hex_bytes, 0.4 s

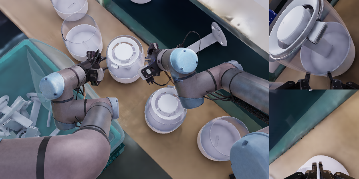R 54 975 447, -32 85 41, 9 46 -88, 6. L -124 979 431, 44 69 57, 9 60 -80, 36. Camera 1066, 0 95 31, 100 0 0

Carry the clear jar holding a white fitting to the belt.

7F1802804800800800EFE82480981180080080096B
